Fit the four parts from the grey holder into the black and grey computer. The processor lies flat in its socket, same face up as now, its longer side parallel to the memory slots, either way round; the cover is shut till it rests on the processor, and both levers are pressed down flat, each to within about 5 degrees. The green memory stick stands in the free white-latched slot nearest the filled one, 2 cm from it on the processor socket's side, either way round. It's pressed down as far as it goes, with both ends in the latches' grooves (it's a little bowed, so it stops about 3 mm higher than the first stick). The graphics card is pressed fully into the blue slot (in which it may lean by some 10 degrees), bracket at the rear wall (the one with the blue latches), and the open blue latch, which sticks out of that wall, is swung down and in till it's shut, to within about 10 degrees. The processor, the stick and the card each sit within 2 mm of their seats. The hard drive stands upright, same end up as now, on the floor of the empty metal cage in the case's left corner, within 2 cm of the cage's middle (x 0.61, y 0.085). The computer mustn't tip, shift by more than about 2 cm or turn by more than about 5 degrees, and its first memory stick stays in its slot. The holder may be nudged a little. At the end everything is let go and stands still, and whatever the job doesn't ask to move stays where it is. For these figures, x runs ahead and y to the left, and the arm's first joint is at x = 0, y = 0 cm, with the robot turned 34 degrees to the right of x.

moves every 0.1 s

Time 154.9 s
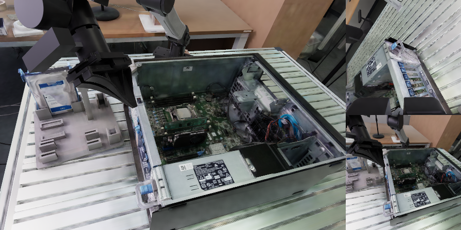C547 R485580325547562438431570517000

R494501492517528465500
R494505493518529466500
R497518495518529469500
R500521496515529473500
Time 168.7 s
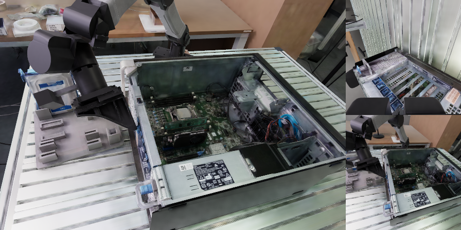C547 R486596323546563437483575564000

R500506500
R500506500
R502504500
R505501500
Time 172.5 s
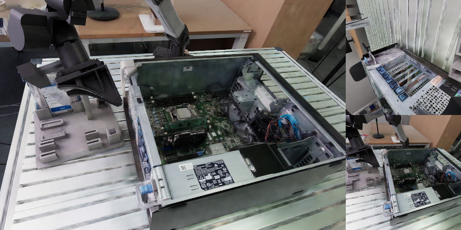C547 R477588335550559437484578561056

R478514504502503504500
R477514504502504504500
R477514504502504504500
R479514503502504504500
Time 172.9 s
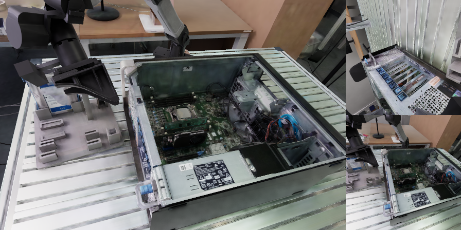C547 R474588336548560436484578560056

R484513501502503503500
R492513499503501502500
R497512498
R500509499
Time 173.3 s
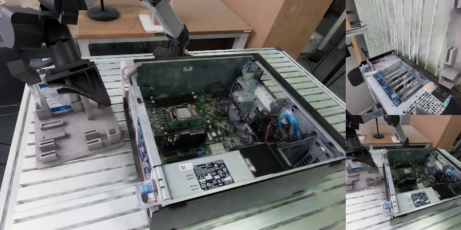C547 R470591336545562436483577562056

R502504501
R502500501
R502499501
hold
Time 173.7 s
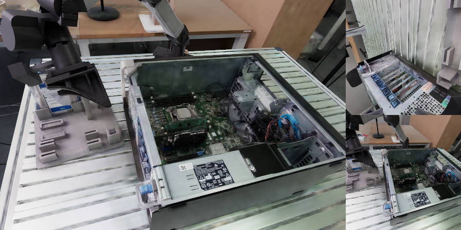C547 R470592336545562436483576563056

hold
hold
R494477505502501504500
R488454510504502508500
R472450519505504520500
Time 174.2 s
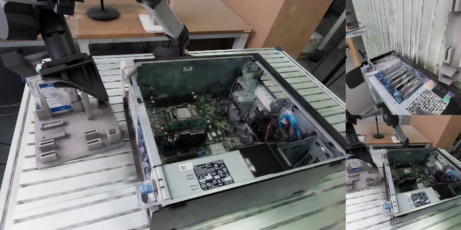C547 R468584336541565436479575563056

R463461530506505528500
R455489543514509531500
R450503549519511534500
R448500547520511537500
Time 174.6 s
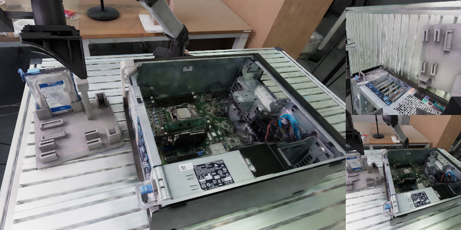C547 R454580345515580442464559572056

R448493545520511539500
R446490545521511539500
R444490545523511538500
R449501541525510533500
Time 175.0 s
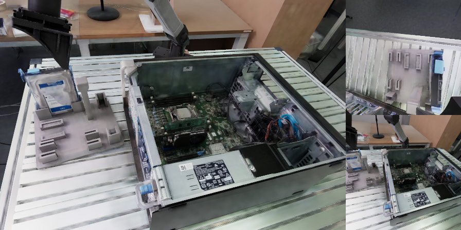C547 R439581356480590461456527585056

R455509537526508528500
R469515527521506518500
R479520518517504510500
R489519509511502504500
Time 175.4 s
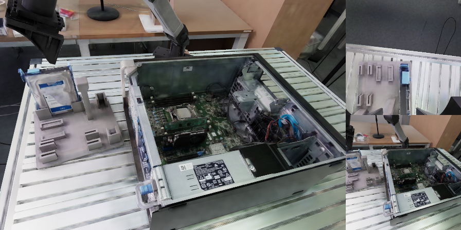C547 R430583364461590479458503591056

R495516504507501502500
R499507501504500501500
hold
hold
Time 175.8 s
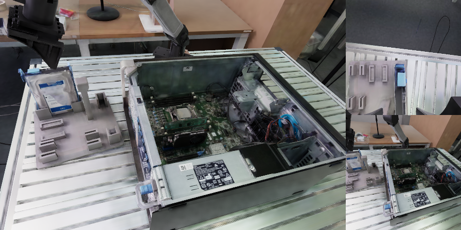C547 R429586365461591484459498591056

hold
hold
hold
hold
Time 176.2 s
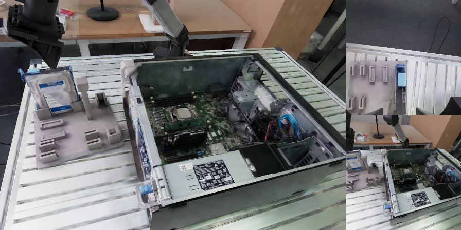C547 R429585365460590484459498591056

hold
hold
hold
hold
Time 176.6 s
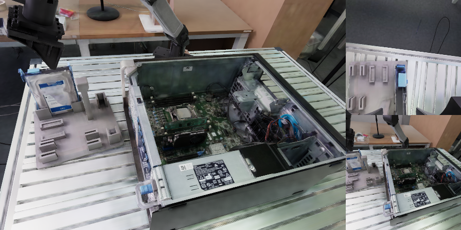C547 R429586365460590484458498591056

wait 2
R498505499
R495511498
R493516497
R492518496500499500500
R491515495
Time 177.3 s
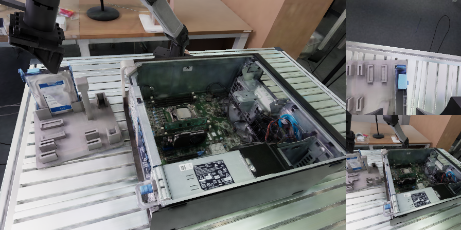C547 R429589365461591485458497591056

R492510495
R492511496
R493512497
R493514497500500499500
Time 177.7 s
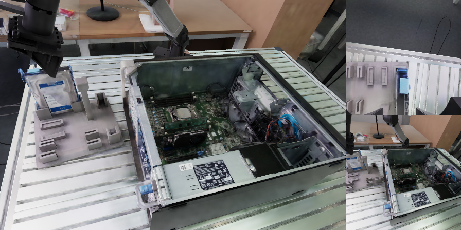C547 R428591364461591485457497590056

R493513496
R493512496
R494506497
R495499497
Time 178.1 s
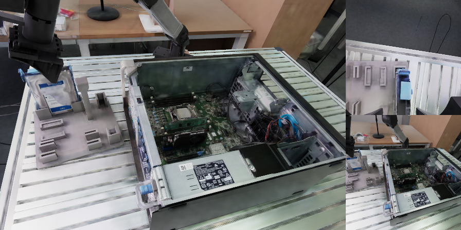C547 R427595363463592487457495590056

R495497497497500502500
R495497497497500502500
R496497498497500501500
R498498500
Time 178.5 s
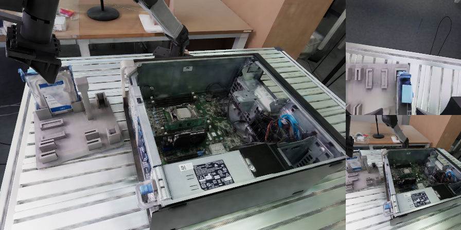C547 R426595362461591485456496590056

hold
R501499502
R501497501
R501494500
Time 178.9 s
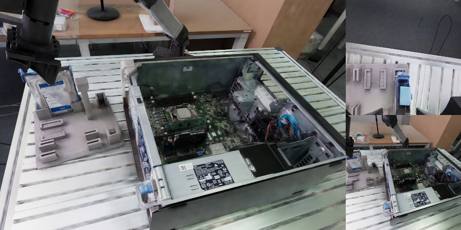C547 R426596363462591485457496590056

R501494500
R501494500
R500494500
R500494500
R500495500
R500496500
R500496500
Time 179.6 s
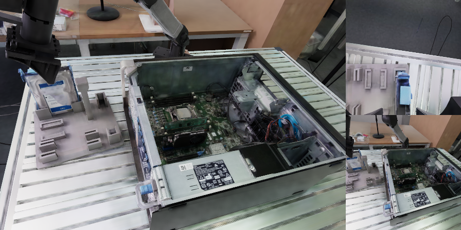C547 R426596363462591485457497590056

R500496500
R501498500
hold
R502502502
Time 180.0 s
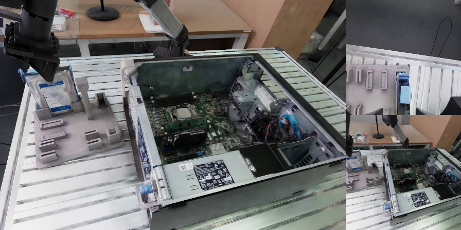C547 R425594362461590484457497590056

R502503502
R502504501
R502504501
R501504501
R501504501
R501504501
R501504501
R500502500
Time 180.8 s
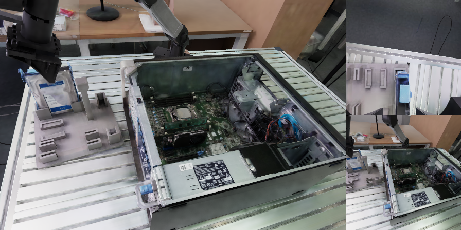C547 R426596363462591485457496590056

hold
R498498498
R498498498
R498498498
R498498498
R498498498
R498498498
R498498498
R499499498
R499499499
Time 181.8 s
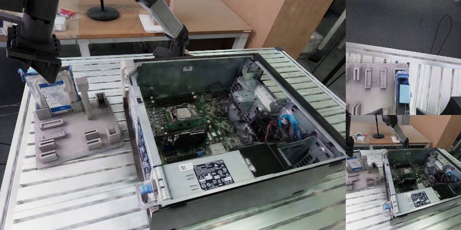C547 R426596363462591485457497590056

hold
hold
hold
hold
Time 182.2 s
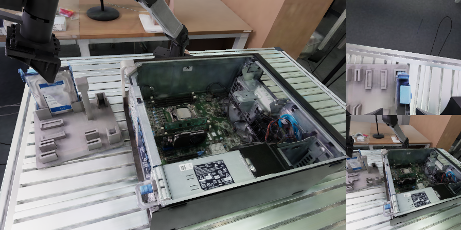C547 R426595363461591484457497590056

hold
hold
R501501500501500500460
R501501500501500500460
R501501500500500500460
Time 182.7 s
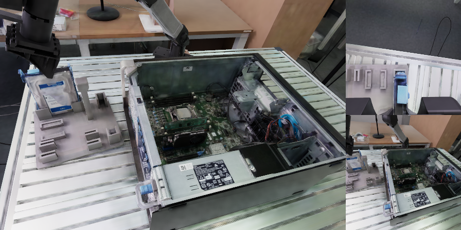C547 R426595363461591485457497590020

R500501501500501499480
R500502501500501499482
R501501500500500499482
R501501500501500500482
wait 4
R500485500498500502490
R500468500496500504490
R499451500492500508490
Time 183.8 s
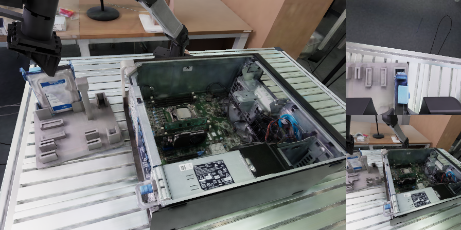C547 R427592363461591484457497590019

R497438497488499512490
R496429497486496516490
R497415497483493519490
R500404497482488523490
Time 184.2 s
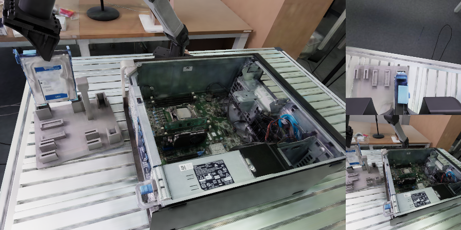C547 R427580364456587477454500589019

R502399496481484525490
R509409495485476524490
R515423493490470522490
R522443492495466518490
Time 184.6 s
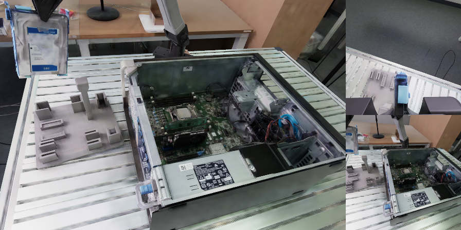C547 R431558366450576459436500577019

R526457490499463516490
R531465491501461514490
R534467494502460514490
R537467496501460514490
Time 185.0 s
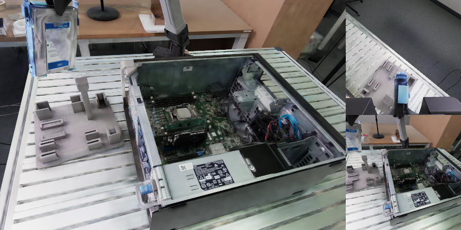C547 R439554365461576448416493553019

R538466497500460514490
R542467495498460514490
R545469493498460514490
R551471489497460514490
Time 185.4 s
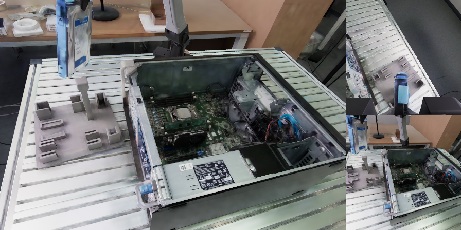C547 R453550364480578440402485514019

R557474486497460513490
R565477481497460512490
R571480478497460511490
R575482475495461512490
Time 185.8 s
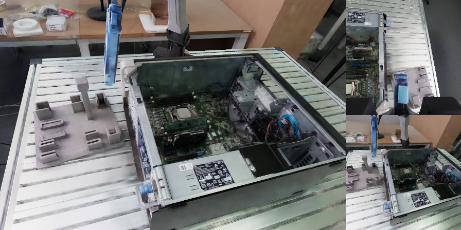C547 R475549359500580440406480473019

R575480474492461512490
R572479474490463513490
R568479474489464513490
R566481474487465513490
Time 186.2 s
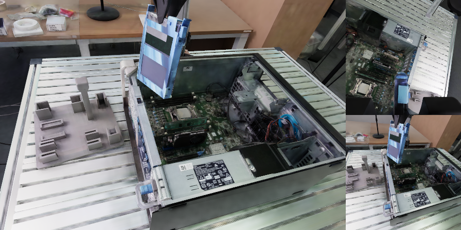C547 R501548353517580443425473439019

R565481473485465513490
R566482470483465513490
R567483466481465512490
R570486463480466512490
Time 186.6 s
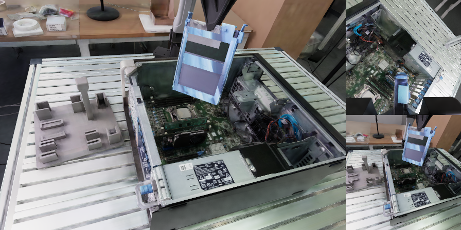C547 R524547350530580448455463419019

R571489461480467511490
R573496460480469511490
R572499461481470511490
R571499464480473510490
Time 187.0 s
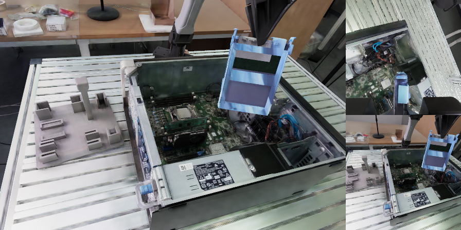C547 R548551346540580455488456411019

R570499466479474510490
R563496469478477508490
R558494471477480506490
R544492472478485504490
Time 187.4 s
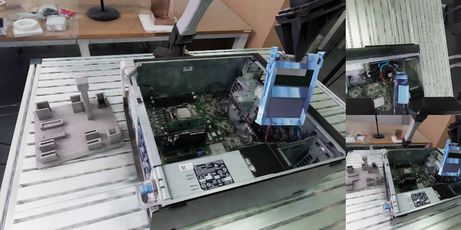C547 R568556345545580461515450415019

R535492472478489502490
R521486472480493500490
R513479474481497498490
R507467476481499496490
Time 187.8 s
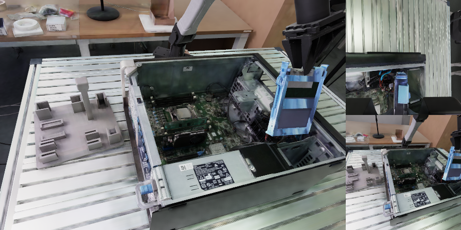C547 R575562344545581463524449417019

R506465476481499496490
R505467479483499496490
R505469481484499496490
R505470483485500496490
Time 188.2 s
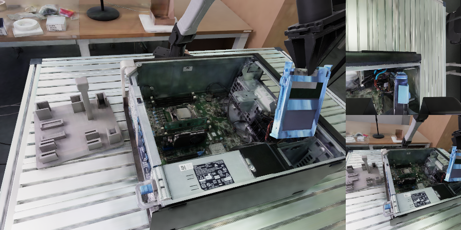C547 R575561342545579459524445420019

R505471485487500496490
R504475489489500496490
R503479492492500496490
R503484494494500496490
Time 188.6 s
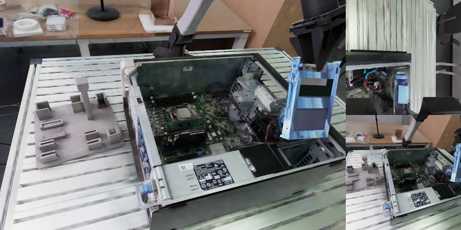C547 R576556339547575453523438425019

R503490497496500498490
R502496498
hold
R500502500
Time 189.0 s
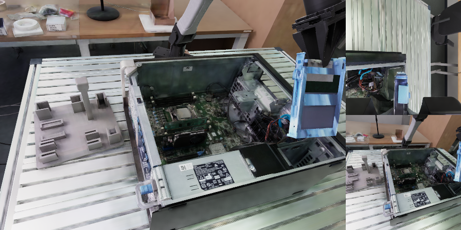C547 R576553339548572451522435427019

R500502500
R500502500
R500502500
R500503500
R500504500
R500504500
R500504500
R500504500
R500504500
R500503500
R501511496503499501490
R502518492504498502490
R504525490505498503490
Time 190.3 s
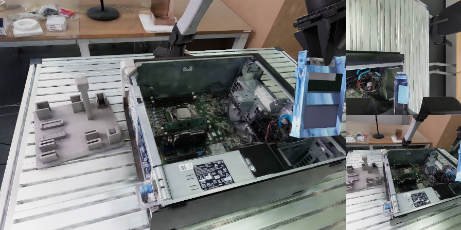C547 R576553338549572450522435428019

R504533489506498504490
R503537490507498504490
R503536492507499503490
R504530494506499502490
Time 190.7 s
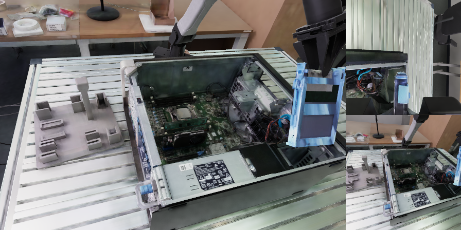C547 R577558336547574452524437426019

R507526496505499501490
R509524497504499501490
R511523498504499501490
R511523498504499501490
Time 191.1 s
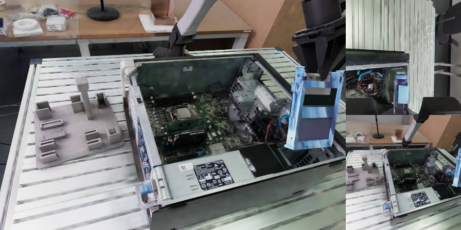C547 R577559335547575453524438426019

R512521498504499500490
R509525496505498499490
R504529493506497498490
R500532491506497497490
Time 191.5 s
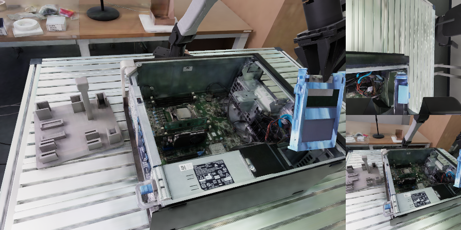C547 R579561335548574454525438426019

R500532491506496497490
R498528491506497498490
R497527496507497499490
R498529498508496499490
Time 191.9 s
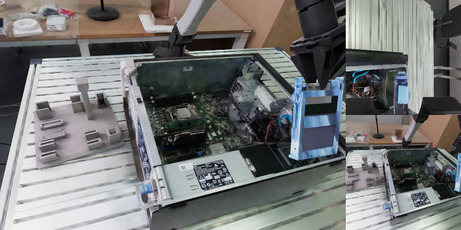C547 R577562332551573454523437426019

R500531499508495499490
R501531499508495499490
R503528499507496499490
R504527501507497499490
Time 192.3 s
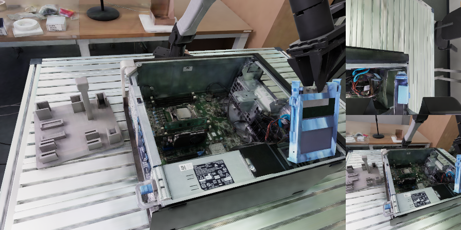C547 R576563331553572456524437426019

R504528501507498500490
R504527502507498500490
R504527504508498500490
R503526505509499500490
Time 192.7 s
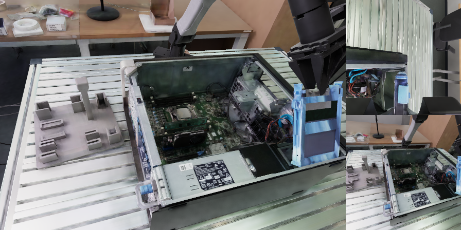C547 R577564330554571455525436428019

R501525506509499500490
R500520506508500501490
R500507505504500500490
R502491502
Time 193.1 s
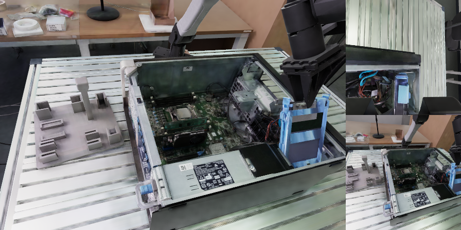C547 R577573331553576463526443422019

R500487502
R501487502
R500487501
R500488501
R499488501
R500489501
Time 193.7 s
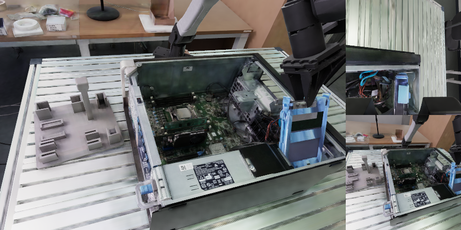C547 R576573331553576463525444421019

R500490500
R500491500
R500491499
R500492499
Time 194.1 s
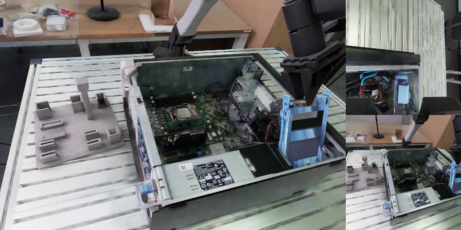C547 R576572331553576463525444421019

R500493499
R500494498
R500496498
R501498497
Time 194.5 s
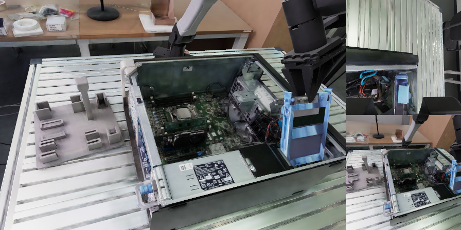C547 R576570332554575462525443422019

R501501497
R501501497
R500501496
R500510490
R500518483500500499490
R502526478500500498490
R503535474500500497490
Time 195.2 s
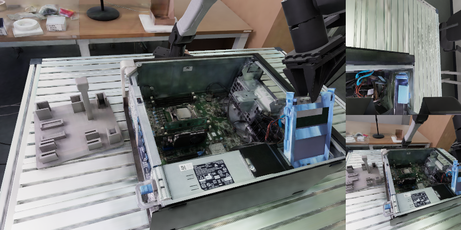C547 R576569330556573460523440424019

R504542472497500497490
R504550472495499498490
R506548472491499498490
R507530470483500496490
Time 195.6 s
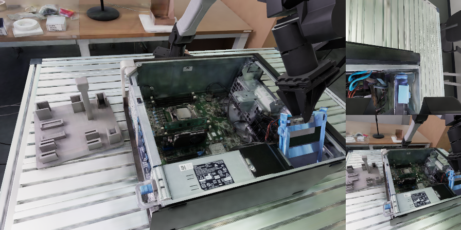C547 R577580326558570459522438425019

R506517470480500495490
R506520467480501496490
R506520467484501497490
R507522466484501498490
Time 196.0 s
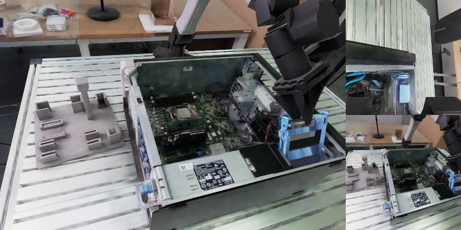C547 R578581325561563452519430431021

R506522468485501498490
R506522468485501499490
R505520470485501499490
R505519470486501499490
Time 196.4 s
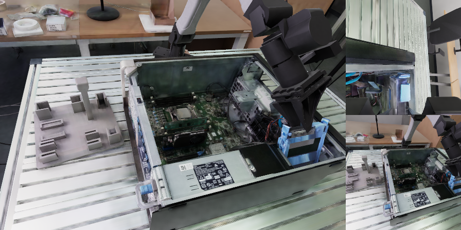C547 R578584322562559448517425436023

R505519470485501499490
R505516472486501499490
R505513473487501500490
R504510475488501500490
